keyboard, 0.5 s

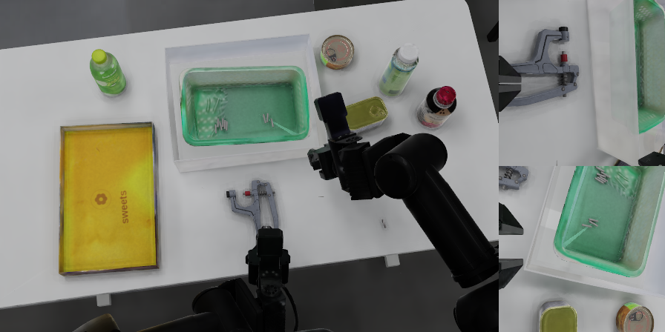R 148 1246 380, -21 90 39, 93 6 37, 26. L 36 1332 226, -1 64 76, 100 0 1, 2. Camera 1368, 0 96 27, 100 0 0

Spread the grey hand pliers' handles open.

R> d53 f27 s45 k7 e1 l4 L> a1 f5 q1 x1
